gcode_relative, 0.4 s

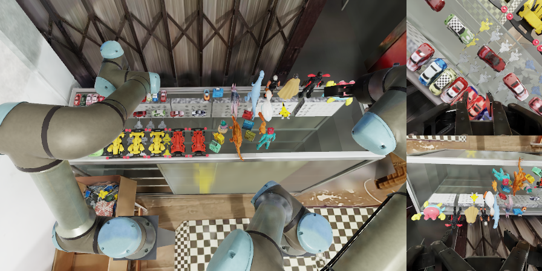R 379 -368 436, 48 0 -88, -1 100 -1, 87. L 623 366 52, 0 0 -100, -70 72 0, 33. Camera -13 55 1033, 40 -2 -92, -2 -100 1

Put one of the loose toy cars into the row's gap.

T2 G91 G1 X-38.0 Y72.1 Z-0.9 A-0.1 B0.2 C26.9 S32.0
